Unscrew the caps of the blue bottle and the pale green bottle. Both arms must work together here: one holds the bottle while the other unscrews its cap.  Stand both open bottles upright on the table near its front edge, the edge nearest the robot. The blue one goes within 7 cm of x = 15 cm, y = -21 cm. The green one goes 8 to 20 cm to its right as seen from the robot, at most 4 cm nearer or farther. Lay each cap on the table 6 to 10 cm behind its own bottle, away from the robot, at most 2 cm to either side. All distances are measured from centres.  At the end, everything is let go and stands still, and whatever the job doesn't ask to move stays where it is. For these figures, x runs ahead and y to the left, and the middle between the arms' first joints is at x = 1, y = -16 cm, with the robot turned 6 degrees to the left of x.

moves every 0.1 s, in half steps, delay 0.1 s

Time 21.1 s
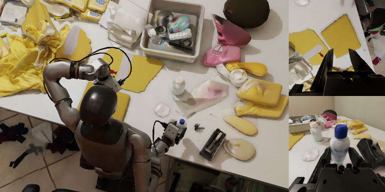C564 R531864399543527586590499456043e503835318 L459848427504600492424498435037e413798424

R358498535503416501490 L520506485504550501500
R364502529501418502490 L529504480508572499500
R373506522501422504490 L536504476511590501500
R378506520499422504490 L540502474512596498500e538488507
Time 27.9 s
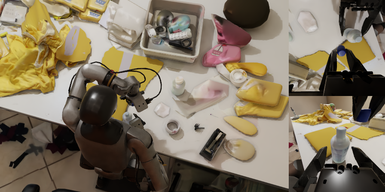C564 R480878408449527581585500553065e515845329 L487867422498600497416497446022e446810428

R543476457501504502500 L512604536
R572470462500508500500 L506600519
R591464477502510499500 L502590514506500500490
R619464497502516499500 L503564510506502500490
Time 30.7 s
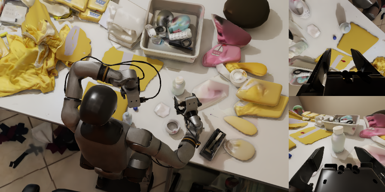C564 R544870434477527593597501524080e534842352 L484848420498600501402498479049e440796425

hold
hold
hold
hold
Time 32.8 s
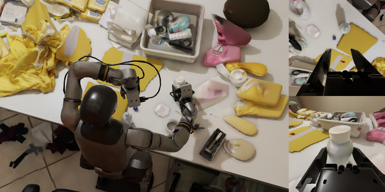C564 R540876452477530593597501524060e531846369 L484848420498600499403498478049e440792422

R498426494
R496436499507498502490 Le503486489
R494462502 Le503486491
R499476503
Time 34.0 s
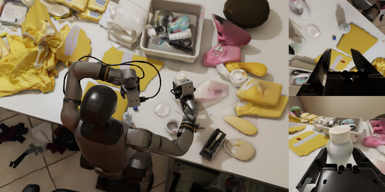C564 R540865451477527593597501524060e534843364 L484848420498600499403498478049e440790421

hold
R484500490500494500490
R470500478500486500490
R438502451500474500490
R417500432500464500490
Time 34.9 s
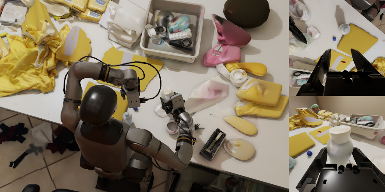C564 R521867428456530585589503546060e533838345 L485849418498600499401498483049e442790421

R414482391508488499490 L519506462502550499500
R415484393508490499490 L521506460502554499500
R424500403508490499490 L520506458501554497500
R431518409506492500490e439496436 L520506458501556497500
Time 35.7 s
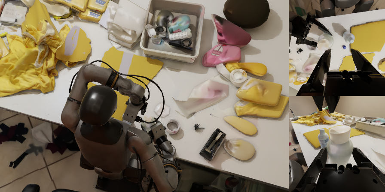C564 R501873400450526583586498552060e519835325 L492853402497600500413498549049e452794418

R480536477495498504490 L536526463499572498500
R482526483495498504490 L536528467499568498500
R482518485495498504490 L528520476501552497500
R485514486494500506490 L522512482501538497500
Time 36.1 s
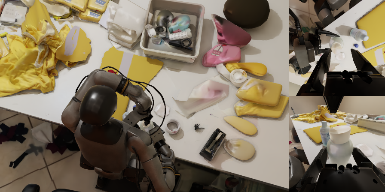C564 R501876399450526583585497552060e517837325 L498858395498600501439498580049e460798415

R485510486494500506490 L513504494499518498500
R486510488494500506490 L505502496499508498500
R486510488494500506490
R486510488494500506490
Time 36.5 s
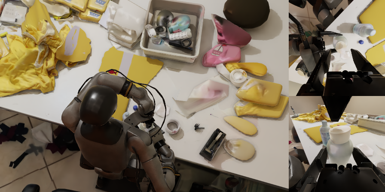C564 R500876399450526583585497552060e517838325 L499858395498600501446498584049e462800414

R488510489495500504490
R491508490
R496508493
R498506494
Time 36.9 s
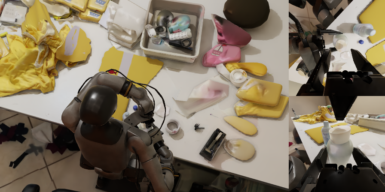C564 R499876398450525583585499552060e517838324 L499858395499600501446498584049e462800414

R499506496
R499506498
R499506498
R499504498
R499504498
R499504498
R499504498
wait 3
L501506502500510500500
L501512504500520500500
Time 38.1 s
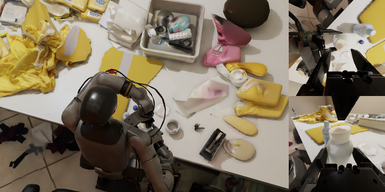C564 R499876398450525583585499552060e517838324 L499858395499600501447499585049e462801414

L502524506500534500500
L502534508500542500500
L501538508503534501500
L499536509503524501500
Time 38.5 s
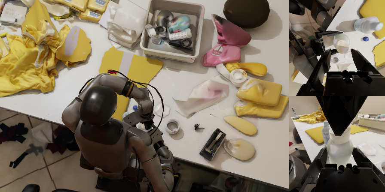C564 R499876398450525583585499552060e517838324 L500863395500600499465501594049e464805415

L498526507503512501500
L499520504
L499512503503502501473
L498506501503500501473
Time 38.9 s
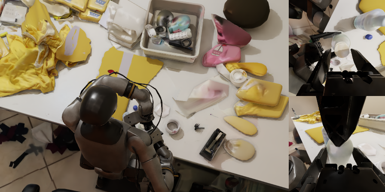C564 R499876398450525583585499552060e517838324 L500867396500600500470500595037e464808415

L498504501503500501484
L497504499501500502487
L497504499501484502487
L497502499501468502487
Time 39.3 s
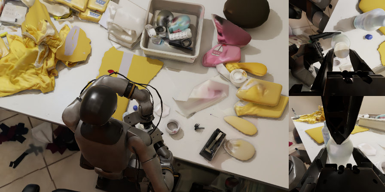C564 R499876398450525583585499552060e517838324 L500867396500600500469500595036e464808415

L497502499500432500490
L497502499500408500490
L497502499499390503490
L497500499499386503490
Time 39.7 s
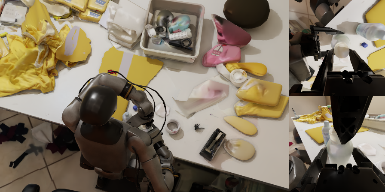C564 R499876398450525583585499552060e516838324 L500867396500600501429499571036e463806416

L497500499499382503490
L499500498498382501490
L499498496498390501490e510508493
L499494498500400500490e512514492
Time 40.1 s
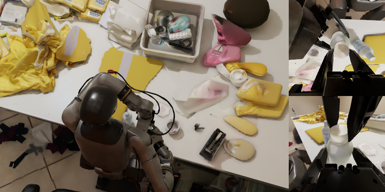C564 R499876398450525583585499552060e516838324 L500867396498600501400498509036e463804415

L501478497500430500490
L501462497500458500490
L501458497499482498490
L501460497499492498490
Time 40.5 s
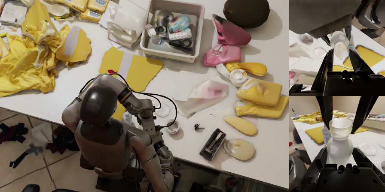C564 R499876398450525583585499552060e516838324 L500862396498600501403498477036e463804414

L501476497
L501488496
L499496496
L499496498
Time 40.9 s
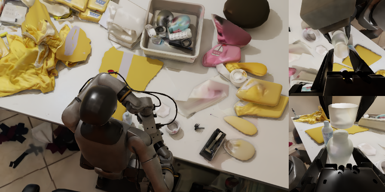C564 R499876398450525583585499552060e516838324 L500860396499600501403499476036e463802414

hold
hold
hold
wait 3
R500500500500500500522 L504500511500492500490
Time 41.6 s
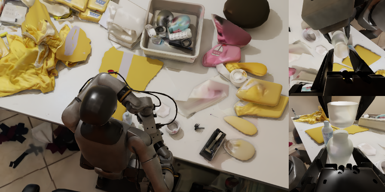C564 R499876398450525583585499552060e516837324 L500859396499600501403499476036e463802414

R500500500500500500522 L506500525500482500490
R501492504503500501516 L513506555500464500490
R502478512511500501500 L514514577501452502490
R508478504509502501500 L518538582501456502490
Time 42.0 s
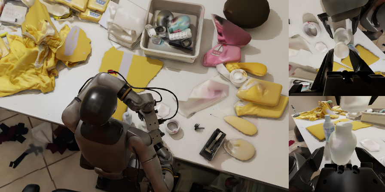C564 R498879396449529581585501553080e516837324 L502860403499600500408499460036e463804415

R514480491506502500500 L519558580501464502490
R526480471 L517588558504482499490
R534478455 L512604542506492498490
R540472449 L506604525508500499490
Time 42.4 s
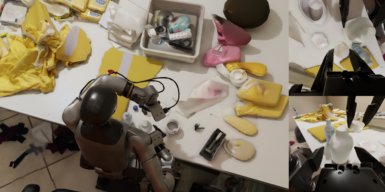C564 R501876392449528581585501553080e517833322 L504873412498600496416497445036e464813416

R540468449 L506594517508502499490
R533468464 L504570511508504499490
R524474477 L502552512506502500490
R516484491 L501530510506504500490
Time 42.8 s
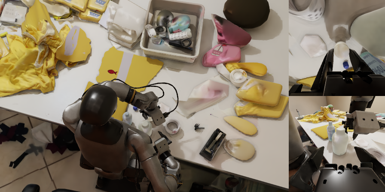C564 R506871384449527582585501553080e517827320 L505887413498600498417497445036e465822415

R509492495 L501518508506504498490
R506498498 L500508506506504498514
R506500498 L501506502504504501512
R506500498 L500504500503504501508
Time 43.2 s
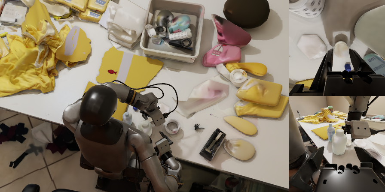C564 R506870384449526582585500553080e517826320 L505889414499600499417498445046e465824415

R506500498
R504500499 L498492501
L498482501
L496452501
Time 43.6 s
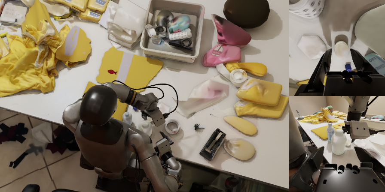C564 R507870384449526582585500552080e517826320 L505888414499600500416499446046e465822416

L494426502
L487404500
L483396493
L484414490
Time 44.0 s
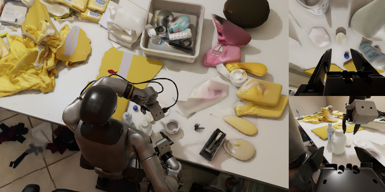C564 R507870384449527582585500552080e517826320 L503872417499600502416501446046e462813418

L488436489
L494468489
L498486494
L500496494
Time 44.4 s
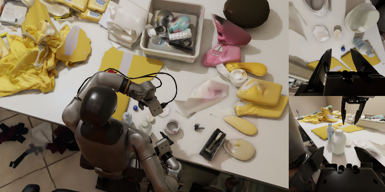C564 R507870384449527582585500552080e517826320 L502865416498600501416499446046e460807419

L501496496
L501496497
L501496497
hold
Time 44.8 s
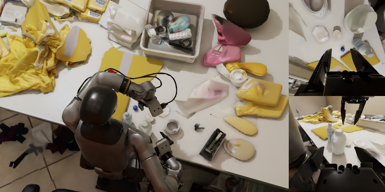C564 R507870384449527582585500552080e517826320 L502865416498600500415499447046e460807419

hold
hold
hold
hold
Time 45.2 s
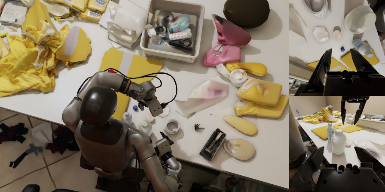C564 R507870384449527582585500552080e517826320 L502865416499600500416499446046e460807419

hold
hold
hold
hold
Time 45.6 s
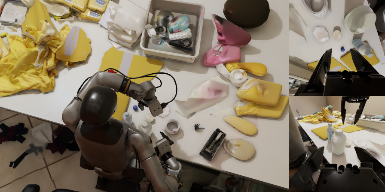C564 R507870384449527582585500552080e517826320 L502864416499600500416499446046e460807419

hold
hold
hold
hold
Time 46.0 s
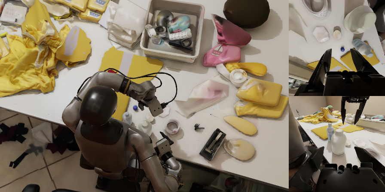C564 R507870384449527582585500552080e517826320 L502864416499600500416499446046e460807419

hold
hold
hold
hold
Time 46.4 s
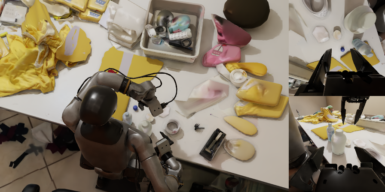C564 R507870384449527582585500552080e517826320 L502864416499600500416499446046e460807419

done
